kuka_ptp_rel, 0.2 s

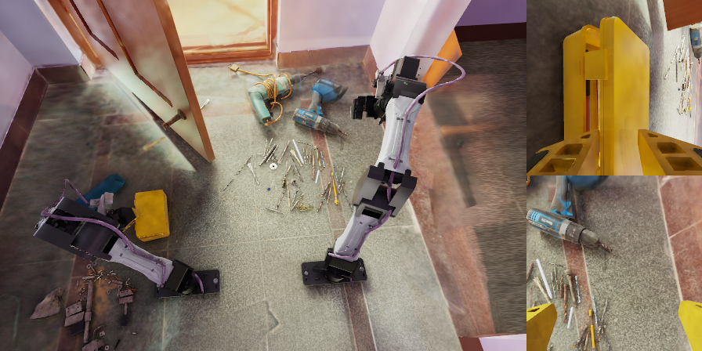R joints -23 108 117 -70 -8 -13, 420 -385 262, 48 -6 -87, -15 -99 -1, 94. L joints 64 115 70 -76 46 57, 216 402 70, 49 -64 -59, 13 -62 77, 28. Camera -142 -7 964, 47 -3 -88, -8 -100 -1

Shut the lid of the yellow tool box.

R: GRIP(94.4)
L: PTP_REL {A1 1.22, A2 4.00, A3 2.78, A4 -1.47, A5 -0.37, A6 2.28}
L: GRIP(27.5)
